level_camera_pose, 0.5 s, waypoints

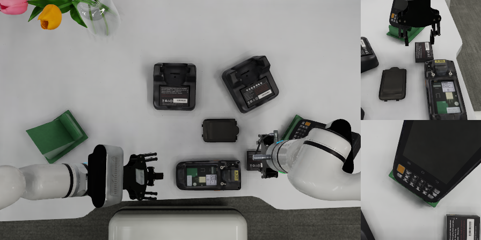R 187 821 3, -2 100 1, 6 1 -100, 56. L -45 780 -39, 71 71 0, 0 0 -100, 0. Camera 878, 0 99 10, 100 0 0
R547705251498600501506501400056 L489695240571571500500500400000

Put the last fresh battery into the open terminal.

R545697283489597520544523413056 L489695240570571500500500400000
